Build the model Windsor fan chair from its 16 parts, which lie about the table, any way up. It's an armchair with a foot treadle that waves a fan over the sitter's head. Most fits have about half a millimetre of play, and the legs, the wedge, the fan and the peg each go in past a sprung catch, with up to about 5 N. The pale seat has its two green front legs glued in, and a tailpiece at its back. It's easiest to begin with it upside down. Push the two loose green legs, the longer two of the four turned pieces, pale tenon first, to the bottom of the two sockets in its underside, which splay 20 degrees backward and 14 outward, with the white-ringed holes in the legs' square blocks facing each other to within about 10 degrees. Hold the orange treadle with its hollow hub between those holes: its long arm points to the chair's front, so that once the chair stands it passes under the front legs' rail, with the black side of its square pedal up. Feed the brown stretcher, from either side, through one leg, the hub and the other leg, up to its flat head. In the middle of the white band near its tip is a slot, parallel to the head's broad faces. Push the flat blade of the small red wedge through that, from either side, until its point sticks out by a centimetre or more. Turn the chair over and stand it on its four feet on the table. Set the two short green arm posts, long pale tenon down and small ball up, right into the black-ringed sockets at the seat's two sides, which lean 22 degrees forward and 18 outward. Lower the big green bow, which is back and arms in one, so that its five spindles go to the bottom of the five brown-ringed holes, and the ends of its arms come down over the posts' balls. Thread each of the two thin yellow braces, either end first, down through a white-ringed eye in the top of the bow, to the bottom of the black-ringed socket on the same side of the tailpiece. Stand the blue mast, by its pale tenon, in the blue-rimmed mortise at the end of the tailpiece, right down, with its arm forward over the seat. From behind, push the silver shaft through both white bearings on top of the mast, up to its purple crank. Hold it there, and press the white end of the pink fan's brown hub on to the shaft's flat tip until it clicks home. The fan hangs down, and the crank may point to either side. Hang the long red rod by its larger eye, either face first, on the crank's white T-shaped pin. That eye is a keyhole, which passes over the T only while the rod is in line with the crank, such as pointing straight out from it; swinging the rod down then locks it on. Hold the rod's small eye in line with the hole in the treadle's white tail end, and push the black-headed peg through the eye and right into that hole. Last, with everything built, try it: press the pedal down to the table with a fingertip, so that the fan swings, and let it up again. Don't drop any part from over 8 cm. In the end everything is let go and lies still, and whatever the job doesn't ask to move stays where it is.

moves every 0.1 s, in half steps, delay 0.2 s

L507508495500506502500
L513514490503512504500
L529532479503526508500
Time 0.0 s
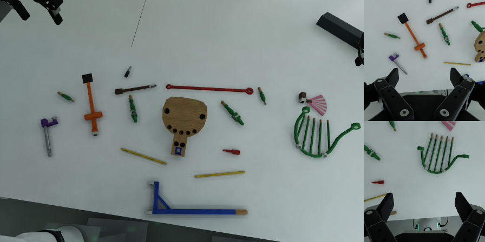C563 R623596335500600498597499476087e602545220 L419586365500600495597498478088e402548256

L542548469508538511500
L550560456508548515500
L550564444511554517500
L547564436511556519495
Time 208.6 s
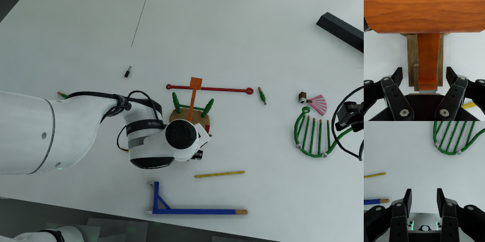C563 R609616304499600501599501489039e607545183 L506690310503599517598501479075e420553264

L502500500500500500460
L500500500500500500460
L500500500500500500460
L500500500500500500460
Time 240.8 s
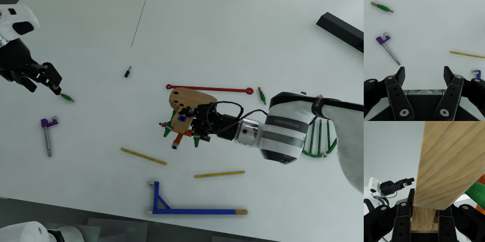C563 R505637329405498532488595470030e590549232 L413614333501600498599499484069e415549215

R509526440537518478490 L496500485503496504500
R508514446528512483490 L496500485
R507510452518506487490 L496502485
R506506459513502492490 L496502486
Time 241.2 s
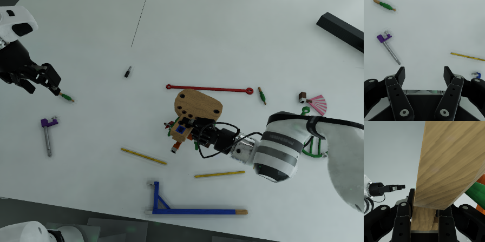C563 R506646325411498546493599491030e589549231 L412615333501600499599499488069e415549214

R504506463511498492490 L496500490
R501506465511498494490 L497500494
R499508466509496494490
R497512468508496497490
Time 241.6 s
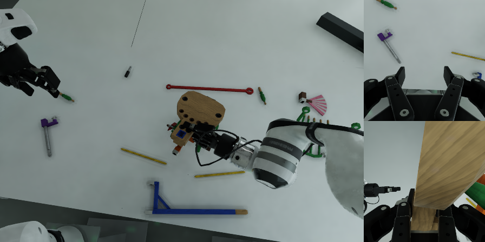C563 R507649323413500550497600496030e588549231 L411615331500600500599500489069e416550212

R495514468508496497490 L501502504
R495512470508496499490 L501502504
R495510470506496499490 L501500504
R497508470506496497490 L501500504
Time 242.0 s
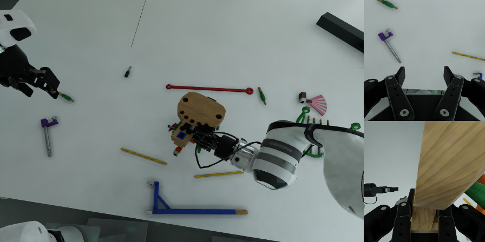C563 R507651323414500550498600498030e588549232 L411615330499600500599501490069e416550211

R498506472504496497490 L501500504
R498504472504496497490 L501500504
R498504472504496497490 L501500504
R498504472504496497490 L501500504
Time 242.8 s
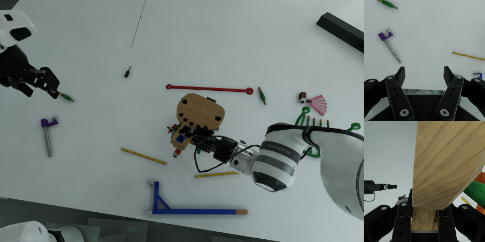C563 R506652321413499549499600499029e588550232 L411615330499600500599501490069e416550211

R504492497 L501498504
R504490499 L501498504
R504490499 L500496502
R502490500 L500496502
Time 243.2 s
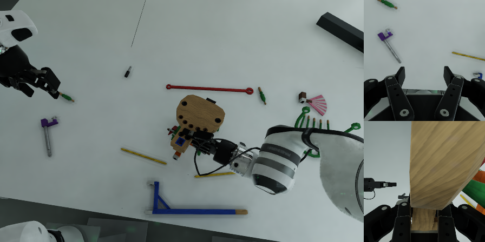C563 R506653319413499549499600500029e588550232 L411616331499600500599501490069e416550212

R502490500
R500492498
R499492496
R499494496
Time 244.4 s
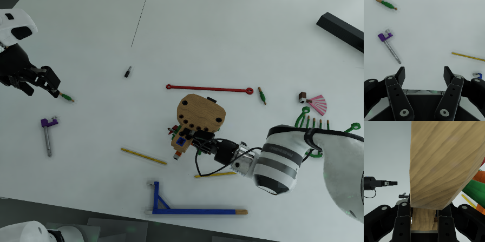C563 R507652319413499549499600500029e588549231 L411615331499600500599501489069e416550212

R499502504
R498504502502500498490
R498506502504498497490
R498510502507496495490
R499514504511496494490
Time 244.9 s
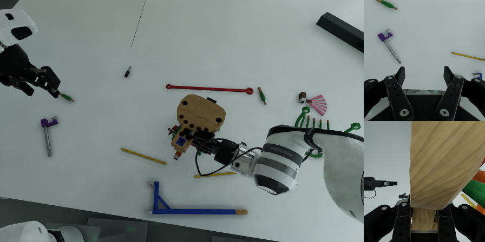C563 R507652319413499549499600500029e588549231 L411615331499600500599501489069e416550212

R501518506515494492490
R499522508519494491490
R500526510519494493490
R498528514517496493490
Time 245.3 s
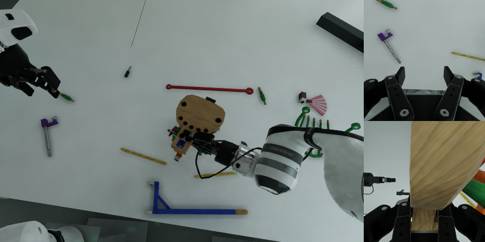C563 R507652317411500546502600503029e588549231 L411615331499600500599501489069e416550212

R496532515514498496490
R497534517510498498490
R495536517508498501490
R497536517506500501490
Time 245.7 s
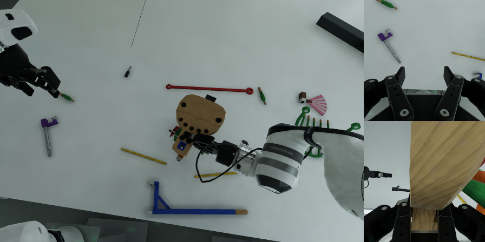C563 R507654317410501544506599509029e588550232 L411615331499600500599501489069e416550212

R497534519507500503490
R497534517507500503490
R497528517507500503490
R497528517507500503490
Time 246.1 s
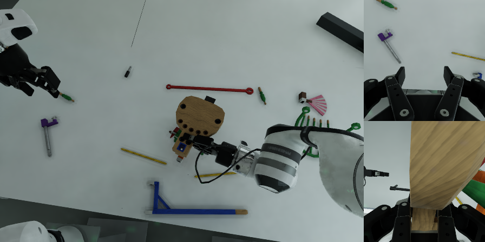C563 R507657317410502544506599509029e588551234 L411615331499600500599501489069e416550212

R496526515
R496526515
R496526513
R496524513
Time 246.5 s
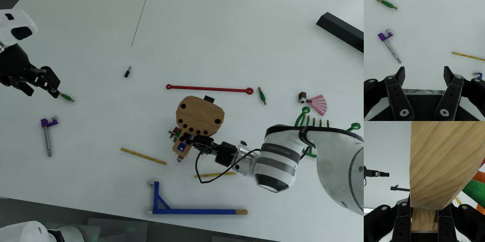C563 R507657317410501544505599510029e588551236 L411615331499600500599501489069e416550212

R496524513
R496524513
R498524512
R497524509
R498520502
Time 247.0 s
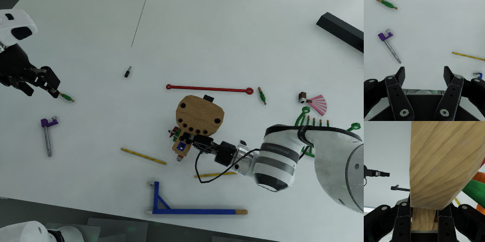C563 R507657318410499544505599512029e587552237 L411615331499600500599501489069e416550212

R498520498
R499520496497500494490
R500510498498500498490
R500502502500500500490
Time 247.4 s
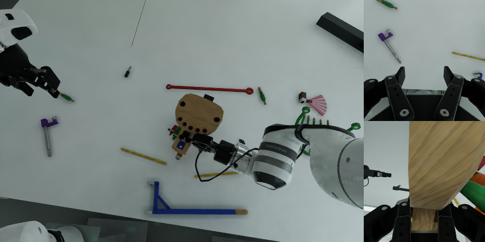C563 R507658319410497544503599513028e587553240 L411615331499600500599501489069e416550212

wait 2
R500502502500500500520
R500502502500500500520
R500502500500500500520
R502502500500500500514
R503506495
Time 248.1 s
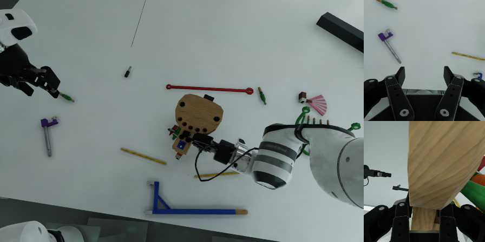C563 R506658320410496543503599514039e587554240 L411615331499600500599501489069e416550212

R503508495
R503508495
R503506495
R503506495
R503506495
R503506495
R503506495
R503506495
R503506495
R503506495
R503506495
R503506495
R503506495
R503506495
R503506495
R509506494 L495510507500494500500
R513506492 L488520516500488500500
R524506488 L477542534500478500488
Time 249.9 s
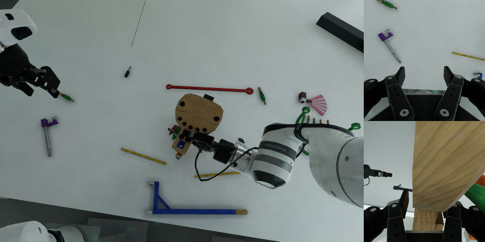C563 R506657320410496543502599515048e587554240 L411615331499600500599501490069e416550212

R534506484 L465562550502470500488
R538506482 L466566552502472498489
R547504478 L464576554500468498494
R555502475 L462578555500466498494
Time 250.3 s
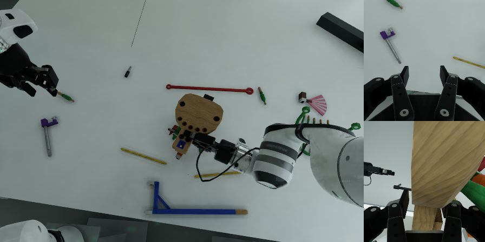C563 R507658319410496543502599515048e587554240 L408619334499600500600501501057e416549216

R556500473 L464574554502466500494
R568496471497502492500 L462578557502466500493
R580490469494504489500 L460580557502464502493
R578482469494504487500 L464576552502466502495
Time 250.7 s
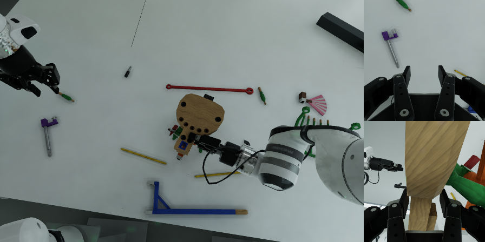C563 R512659317409496542502599514048e588553240 L403628342500600499598500518051e414547225

R578462471493502481500 L462576555502464500500
R579444473490500475500 L462578555502464500500
R573430478490500475500 L462572555502466500500
R576418480489502471500 L462574557500464500496
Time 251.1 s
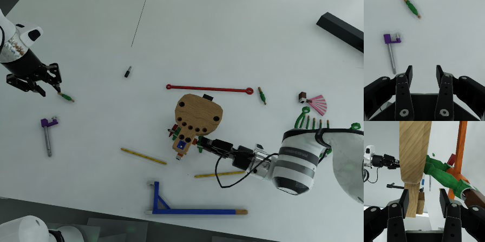C563 R523663315410505543511599510048e592551236 L398638350500600499594501535044e411546234

R577418478489502469500 L461574563500464500500
R573424476489502471500 L465568562502466498500
R575424476491504471500 L464570566502464498500
R577428476491504469500 L462572567502464498500
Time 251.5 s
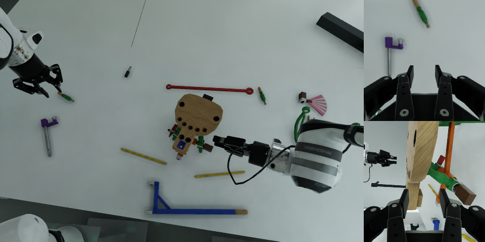C563 R534659314411523540527596504048e597545221 L392648356499600499585502552041e406546244

R573434476491504471500 L466568564502466498500
R577432478491504469500 L466572566502464498500
R579432477491504469500 L464574566502462498500
R575436478491504471500 L465570562502464498500
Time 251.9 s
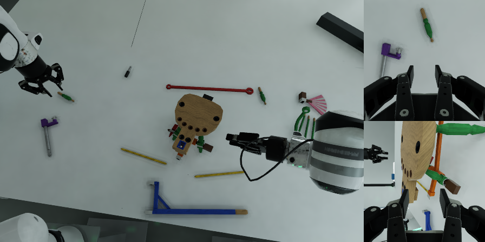C563 R543654313416539538541591499048e600543207 L387656363499600499576502565041e400547253

R580432479491506469500 L465572560502466498500
R584432479491504467500 L463574559502468498500
R576436480493506469500 L466568554502472498500
R576432484495506468500 L474562543502478500500
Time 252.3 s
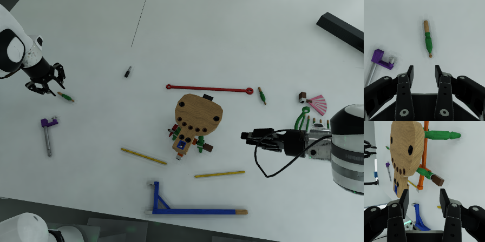C563 R557649311424557532558581493048e601543194 L382667371499600499562501579041e392551264

R577430486495504468500 L483558533502486500500
R577430486493502469500 L490554526502490500500
R579426486493502471500 L495542519502494500500
R581424485493500471500 L496534515
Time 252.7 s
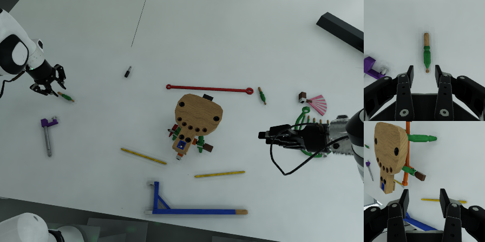C563 R569644310436571529571569488048e600544185 L378676376500600498553501585041e387555272

R580424483493500469500 L498526511
R554436485495502479500 L497518509
R554436485495502479500 L497514509
R558436483494500477500 L495512509
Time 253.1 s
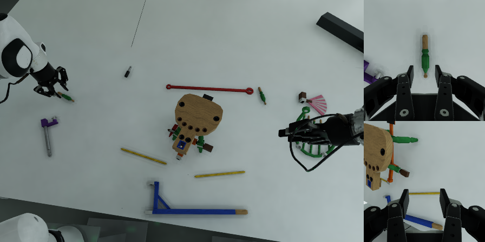C563 R583638309447581524581557487048e597545182 L378680377501600498551501586041e385557274

R570430483494500473500 L495510507
R552434486497502478500 L495510507
R552430486496500474500 L495510507
R552432484494498473500 L497510507
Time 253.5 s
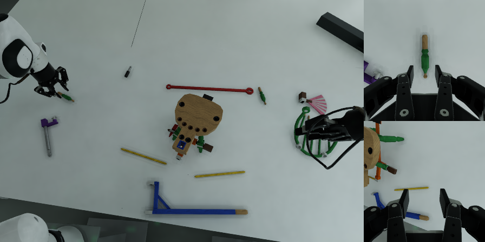C563 R593633308456588519587547486048e595545182 L378680378501600498551501586041e385557275

R552430484493498471500 L499508504
R541436488494500477500 L500506502
R533442489494500477500
R525448490494500475500
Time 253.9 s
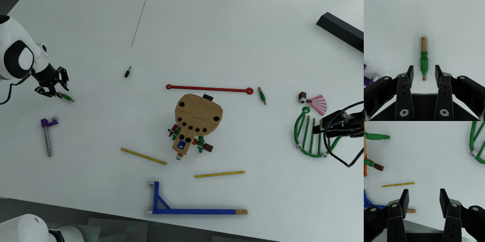C563 R602627306467593514593535487048e594545182 L378681378500600499551500586041e385557275

R521452491492500475500
R515454494494500477500
R512458496495502481500
R508460497493500479500
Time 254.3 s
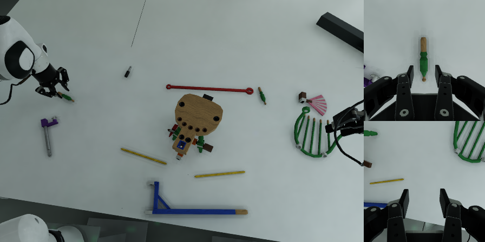C563 R608623305477597510596524488048e593545182 L378682379500600499551500586041e385558276

R506462497490500473500
R502462500489500471500
R494464503490500473500
R490468504490502475500
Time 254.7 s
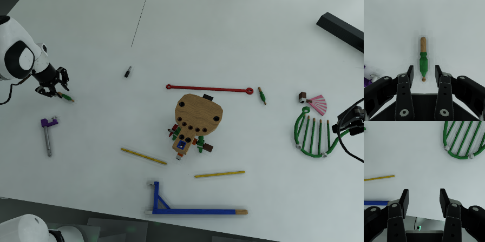C563 R610620304487599506599513490048e592545183 L378681379500600499551500586041e385558276

R490474504493502483500
R492476503498504488500
R494478503499504494500
R498480500501504496500
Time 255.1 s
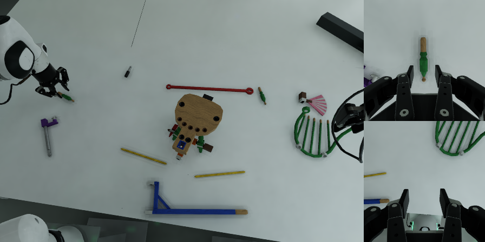C563 R609618304497600501600503491048e591545185 L378681379500600499551500586041e385558276

R496478501501504496500
R496478501501504496500
R494480499501504496500
R496486499
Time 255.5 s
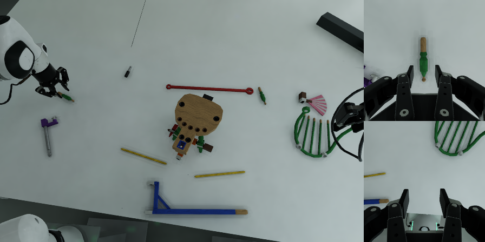C563 R610618304498600500600502491048e590545186 L378681379500600499551500586041e385558276

R497494496
R499498496
R501500494
R501500494
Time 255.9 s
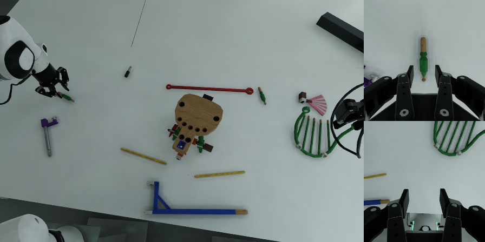C563 R609616305499600501599501489048e590545186 L378681379500600499551500586041e385558276

R499500494
R499500494
R499500494
R499500494
R499500496
R499502496
R499504496
R499504496
hold
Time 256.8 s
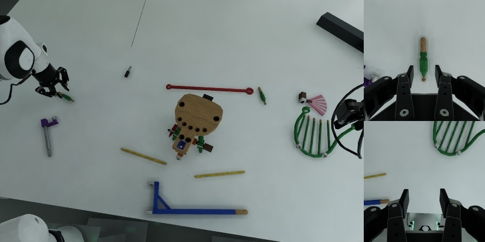C563 R609615304500600501599501489048e589545185 L378681379500600499551500586041e385558276

hold
hold
hold
R501500504
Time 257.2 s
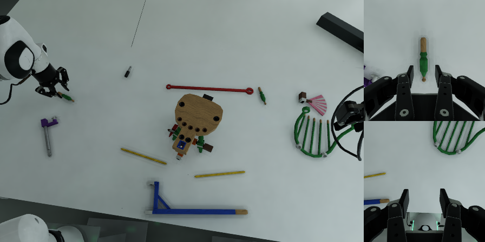C563 R609616304500600501599500489048e589545185 L378681379500600499551500586041e385558276

R501500504 L502504498
R501500504 L502510498
R501500504 L501522496
R501500504 L503530495
R501500504 L503532495
R501500504 L504536499
L503538504
L503540508
L501536508
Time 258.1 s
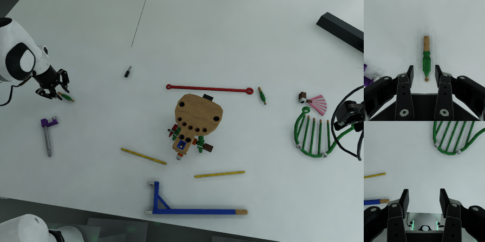C563 R609616304500600501599500489048e589545185 L378683377500600498551502586041e385558276

L501536508
L501534508
L501532508
L501530508
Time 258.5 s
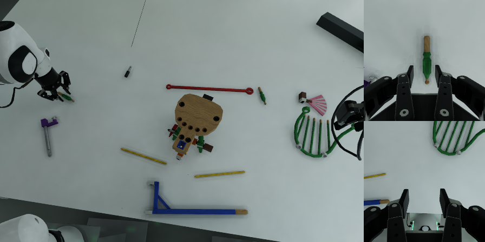C563 R609616304500600501599500489048e589545185 L378686377500600498551502586041e384559277

L503526508
L503522508
L503520508
L503520508
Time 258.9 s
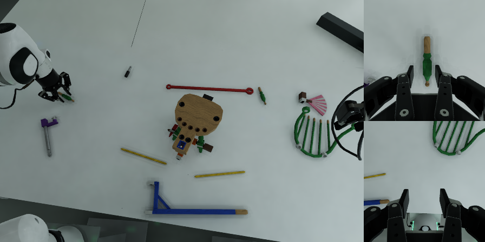C563 R609616304500600501599500489048e589545185 L378687377500600498551502586041e384559278

L503520508
L503518506
L503514506
L501506504
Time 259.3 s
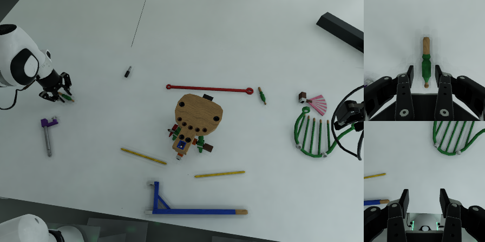C563 R609616304500600501599500489048e589545185 L378688377500600499551501586041e384559278

hold
L498496502
L498494502
L498494502
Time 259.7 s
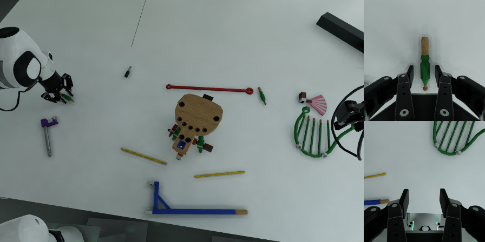C563 R609616304500600501599501489048e589545185 L378690378501600499551500586041e384560279

L498494502
L498494502
L498494502
L500496500
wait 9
L500498498498498500460
L500498498500498500460
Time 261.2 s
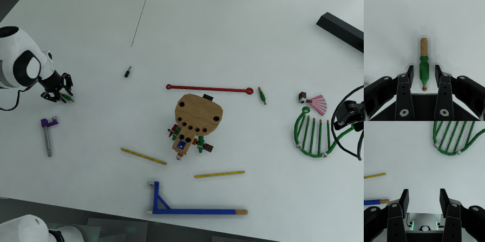C563 R609616304500600501599501489048e589545185 L378690378500600500551500586041e384560279

L500500500500498500462
L500500500500500500479
L500500500500500500485
L500500500500500500485
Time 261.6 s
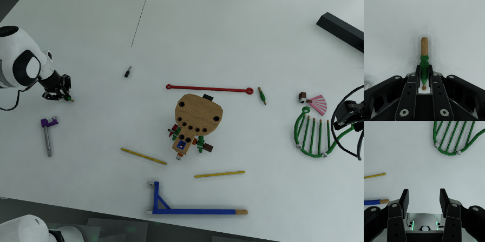C563 R609616304500600501599501489048e589545185 L378689378500600499550500586016e384560279

L500500500500500500485
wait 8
L500492500
L500484500
L507464493500498498490
L514446486499496494490
L543432465496490485490
L570424444494486473490
